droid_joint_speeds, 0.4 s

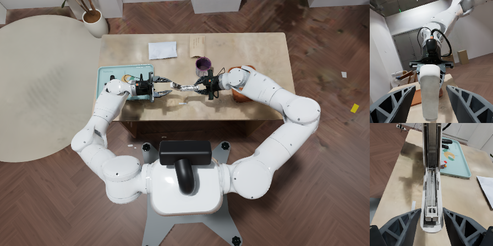R joints 8 -41 -34 -90 54 -7 35, 470 -62 170, 16 74 -65, 96 3 27, 29. L joints 49 -45 -36 -68 -57 -29 -72, 448 75 232, 2 -100 3, -97 -2 -26, 41. Camera -39 -3 1189, 30 0 -95, -1 -100 -1

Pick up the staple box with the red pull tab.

[-0.05, 0.04, 0.01, 0.00, -0.05, 0.04, -0.39, 0.77, 0.43, 0.74, -0.03, -0.85, 0.28, 0.29, 1.21, 0.48]
